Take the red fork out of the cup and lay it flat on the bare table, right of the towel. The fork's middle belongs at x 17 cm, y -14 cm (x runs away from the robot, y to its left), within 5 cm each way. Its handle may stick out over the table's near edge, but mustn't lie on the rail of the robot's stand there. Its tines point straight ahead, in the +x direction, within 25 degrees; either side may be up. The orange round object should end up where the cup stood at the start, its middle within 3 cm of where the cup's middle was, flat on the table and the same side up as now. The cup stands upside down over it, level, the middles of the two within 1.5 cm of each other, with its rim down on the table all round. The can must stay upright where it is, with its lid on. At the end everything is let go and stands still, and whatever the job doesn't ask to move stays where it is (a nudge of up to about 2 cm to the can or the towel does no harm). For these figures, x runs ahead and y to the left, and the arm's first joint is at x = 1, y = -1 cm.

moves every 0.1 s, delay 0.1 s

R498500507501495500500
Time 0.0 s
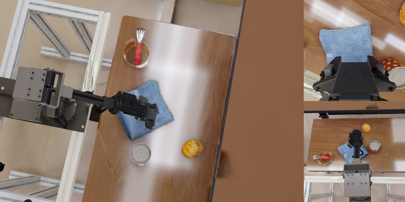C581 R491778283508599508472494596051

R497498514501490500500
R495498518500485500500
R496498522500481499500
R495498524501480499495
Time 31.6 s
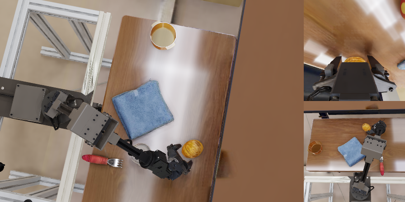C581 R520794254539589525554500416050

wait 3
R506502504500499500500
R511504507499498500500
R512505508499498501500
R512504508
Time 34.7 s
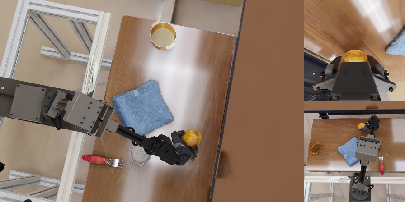C581 R520786268530591528569500427049

R487494523498489499500
R488493524498489499500
R484494526498486499500
R486495524498489499500
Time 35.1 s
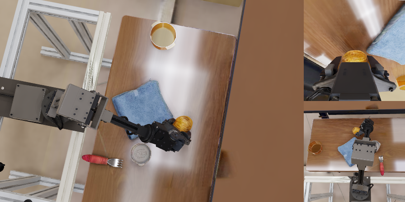C581 R515786278524592531579500439049

R486495525499488499500
R483495528499486499500
R486495524499489499500
R486494526500488499500
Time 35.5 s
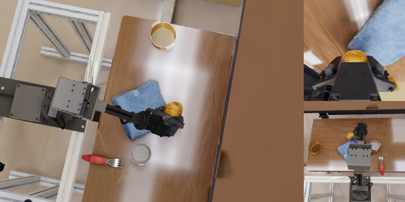C581 R509786288518592534588500452049

R484494529501486499500
R486494526501488500500
R485495527501488500500
R482495530502486499500
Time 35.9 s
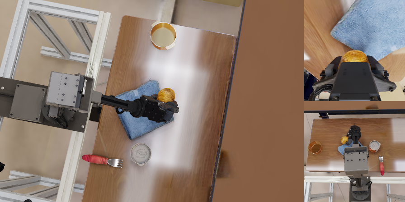C581 R503785300510593536596501471049

R483495527502488499500
R484495527502488499500
R482496530503486500500
R485495526503489500500
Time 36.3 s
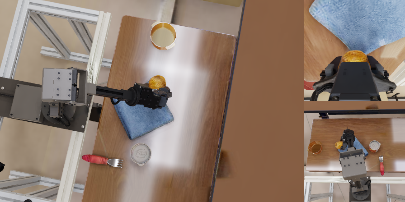C581 R496785310503592539599502489049

R484496527503488499500
R482495530504486498500
R485495526503488499500
R486496527503488498500
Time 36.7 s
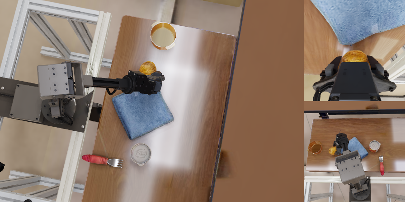C581 R491785319497591541600502504049

R485497529504488498500
R486497526504490498500
R490505518503493499500
R493511510502496499500
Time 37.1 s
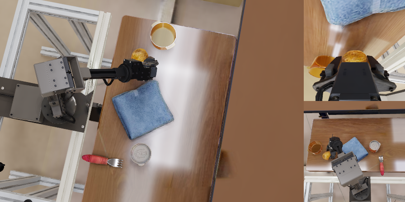C581 R486785329492590543598500519049

R494512507501497500500
R495512506501498501500
R497508505
R498507502
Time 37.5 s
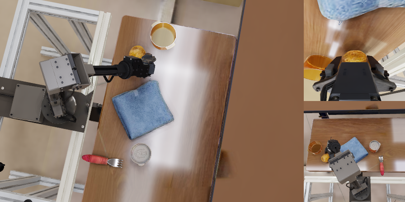C581 R484791331490589544597500523049

R499506500
R500507500
R500506500
R500507499
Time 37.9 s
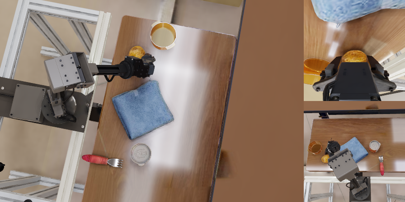C581 R484793331490589544597500523049

R500505499
R500501500501501500514
hold
hold
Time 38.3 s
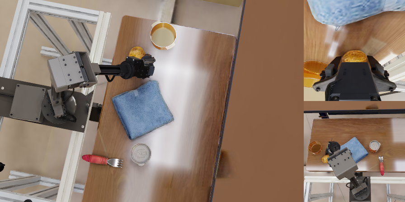C581 R484794331489589544597500523050

hold
hold
hold
hold
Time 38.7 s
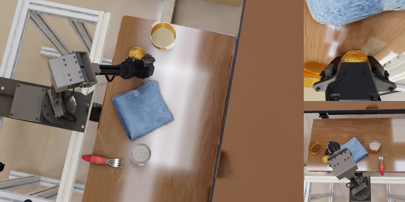C581 R484794332489589544597500523050

hold
hold
R503497495504499501500
R505494491509499502500
R507489488513500504500
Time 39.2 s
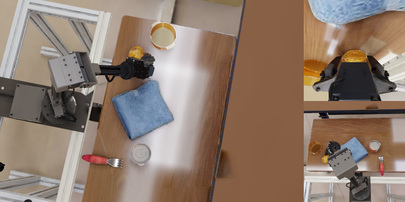C581 R484793331487585551596499527050

R509485485515499505500
R510481486514499503500
R511478487512500501500
R508485492507501500500
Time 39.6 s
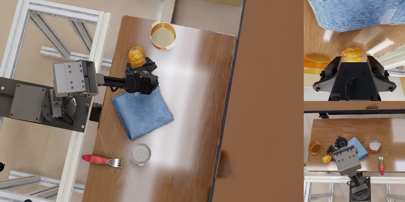C581 R484787326480574564595500530050

R507494496502502499500
R505496499
R504496499
R504496499
R504496500
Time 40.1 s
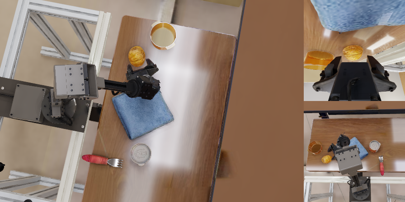C581 R485786325480573565596500529050

R503497499
R501498499
hold
hold
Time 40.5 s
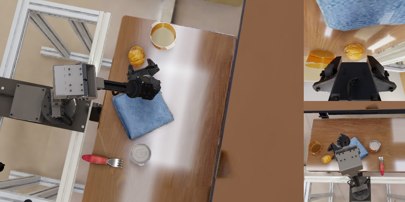C581 R486786325481573566596499529050

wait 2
R509500502504498503500
R517500503508496506500
R527500503511495508500
R532499504513494509500
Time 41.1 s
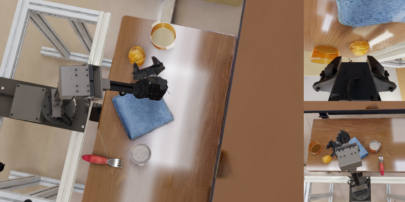C581 R494782327472562573593500536050

R523502502508497505500
R522503502509497505500
R528498505513495508500
R522501503508497505500
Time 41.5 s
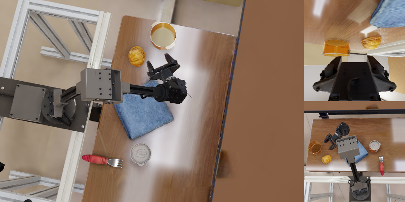C581 R503779328464549579591499542050

R522504502509497506500
R527499504513496508500
R521504503509498505500
R512513506509497506500
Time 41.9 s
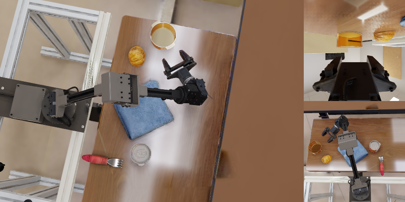C581 R512778329458536583589498546050

R509515511511495507500
R507517511509495506500
R499517510504497505500
R494514511501499504500
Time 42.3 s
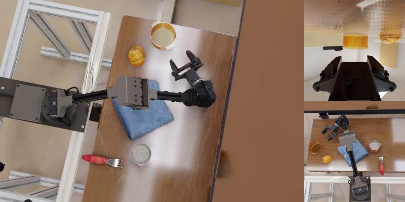C581 R516782330453522585587497549050

R493511511501499503500
R493510510
R493511509
R493511509501500502500
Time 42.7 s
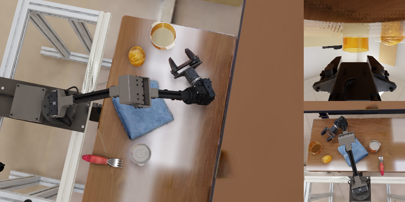C581 R515784332452521586587498549050

R493511509
R494511508
R495508507
R495507505
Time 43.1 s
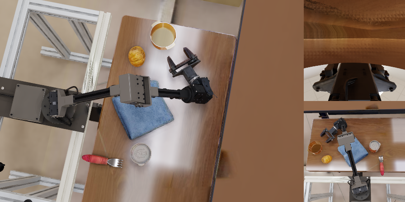C581 R515785333452520586587498549050

R496506504
R496505504
R496505504
R497506504
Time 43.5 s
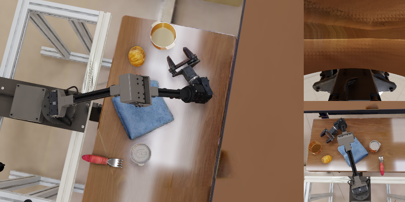C581 R514786333452520586587498549050

R497504504
R498502503
hold
hold
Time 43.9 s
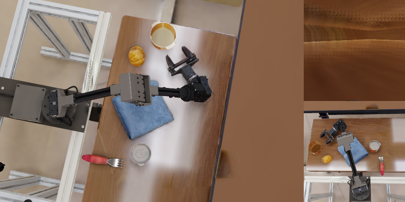C581 R514786334452519585587499549050

hold
R498499503
R497498506
R496497507
R496496507501499499500
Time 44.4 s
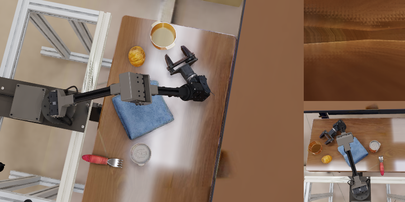C581 R512787336452519586587500549050

R497496506
R497496506
R497497506
R498497504500500499460
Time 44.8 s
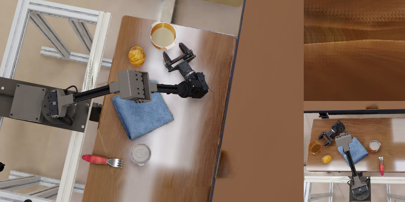C581 R511787338452518586587500549044

R499497502500500499460
R500496501500500499462
R501496500500500499467
R501496500500500499467
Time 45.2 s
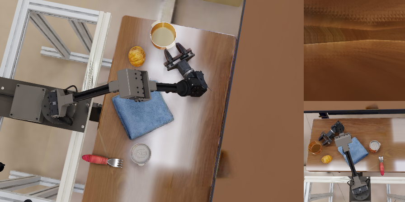C581 R511787339452519586587500549033

R501497500500500499467
R501497500
hold
hold
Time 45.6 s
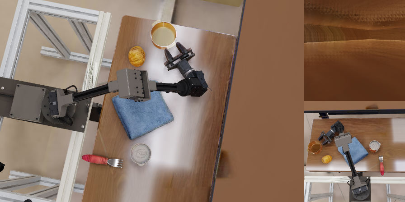C581 R511786339452519586587499549033

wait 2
R500490499502499499490
R499480498503498498490
R500478498506497492490
R500481498509497486490
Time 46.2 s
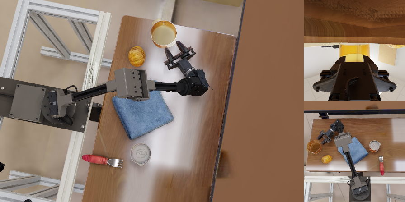C581 R511781339451519585586492551033

R500484498509497486490
R500485497509497488490
R500490497506498494490
R500496498
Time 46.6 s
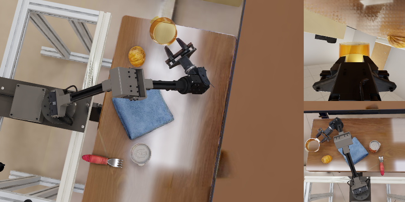C581 R511776339451519585580472553033

hold
hold
hold
hold
hold
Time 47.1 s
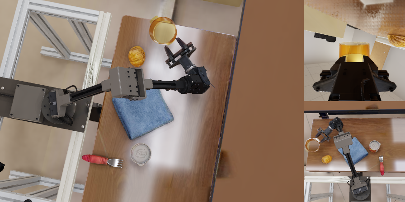C581 R510776339451519585580472553033

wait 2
R500500500511496481490
R501500500523492463490
R501500500525490458490
R501500500526490458490
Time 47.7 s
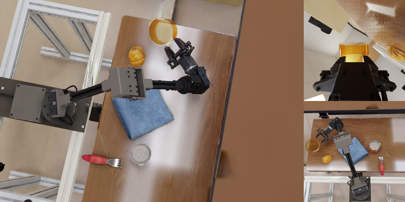C581 R510777338450519585551428546033

R501500500525490458490
R500500500525490458490
R500501500526490458490
R501500500526490458490
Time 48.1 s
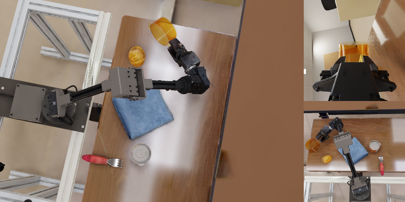C581 R510778338450520584479403511033

R501499500526490457490
R501499500526490457490
R501500500525490458490
R501499500525490458490
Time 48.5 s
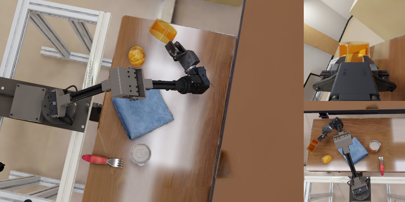C581 R511779338450521584430433476033

R495499495515494471490
R490499489504497485490
R483496485502497486490
R479494482503496483490
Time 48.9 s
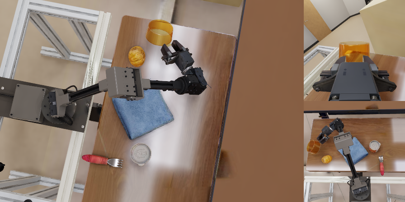C581 R507778336450523583416464460033

R477492481503496483490
R477491481504495482490
R478492482504495484490
R482495485502496487490
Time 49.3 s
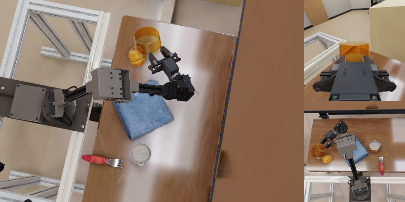C581 R496775330450530581414490451033

R486497488501497489490
R493499492500499494490
R496504494499499497490
R496509494
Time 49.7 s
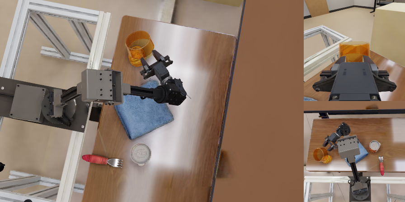C581 R493774328451532581414498448033

R495510495
R496509495499500499490
R496509495
R496509494
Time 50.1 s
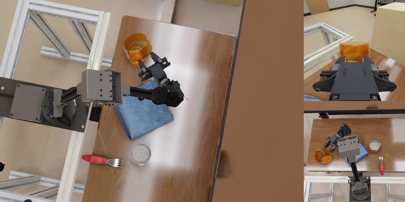C581 R491776327451533581415500448033

R496509495499499499490
R498508496
R499506497
R499504497
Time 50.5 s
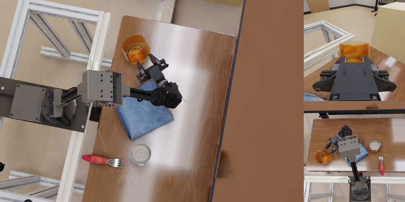C581 R490777326451533580415501447033

R500504497
R500504497
R500504497
R500502498
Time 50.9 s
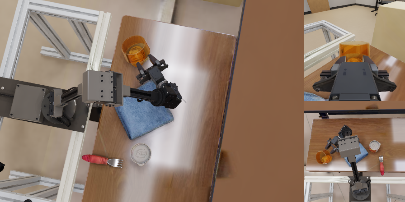C581 R490778326451534580415501447033

hold
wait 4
R496508507
R493515514501499500490
R497519508501499500490
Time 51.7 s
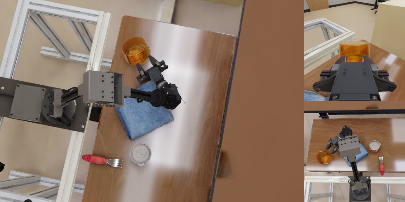C581 R490782326452535580415501448033

R503518500500500500490
R504510499
R504511499
R504513498
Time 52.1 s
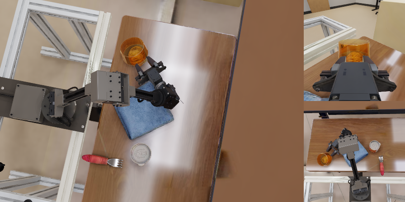C581 R489787326450534580415500447032

R504512498
R504510498
R503509498
R503510498
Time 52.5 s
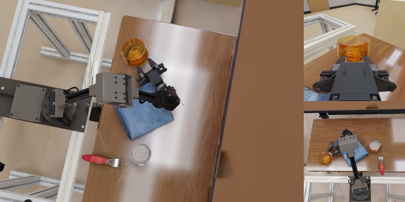C581 R490790326451533580415500448032

R503507498
R503507499
R503508499
R503510499
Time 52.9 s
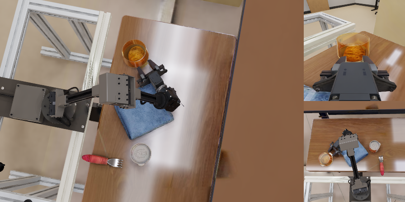C581 R490792325451533580415500448031

R502507499
R502504499499500498517
R502502499499500498517
R502501499500500499515
